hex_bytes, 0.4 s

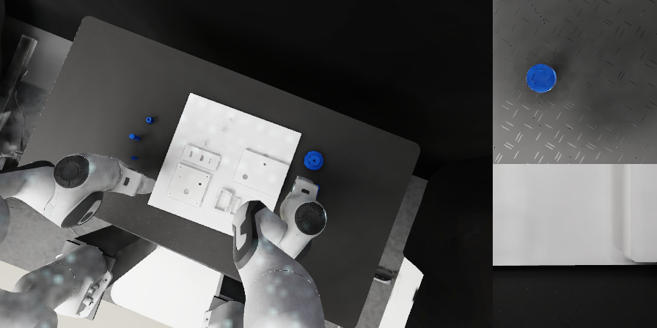R 132 887 -97, -1 100 -3, 36 3 93, 77. L -363 862 7, 0 100 -2, 93 0 -36, 11. Camera 910, 0 100 5, 100 0 0

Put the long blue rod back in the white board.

7FC7E581A7FE8047FD0009ACA3D7B7800800800FFF
